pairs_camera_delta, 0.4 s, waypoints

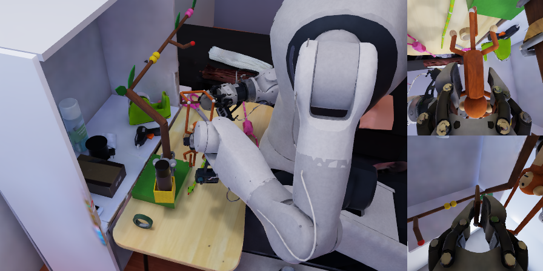R -9 -112 1156, -95 22 -23, 32 72 -62, 9. L -22 24 1130, -22 9 97, -98 -1 -22, 44. Camera 957, 0 -73 -69

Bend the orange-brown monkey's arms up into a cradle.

R: position x=+0 y=+0 z=+0 grip=-9 | L: position x=+3 y=+0 z=-11 rotation rx=+0.1 ry=+0.1 rz=-0.1 grip=+4
